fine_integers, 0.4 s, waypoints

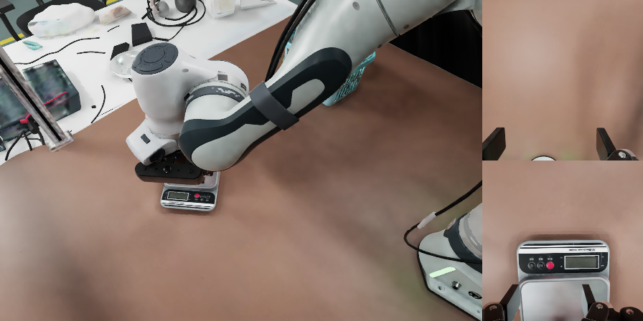R 533 -175 122, 6 -4 -100, 74 67 1, 63. L 504 547 469, -9 -4 -100, 19 -98 2, 88. Camera 149 -3 739, 44 -39 -81, -67 -75 -1
53288,-17525,12234,12472,28083,-265,6257,50351,54750,46858,30959,2948,-1389,8837

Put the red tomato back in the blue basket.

55545,-20229,17836,12425,28662,-237,8840,50351,54749,46860,30960,2948,-1389,8840
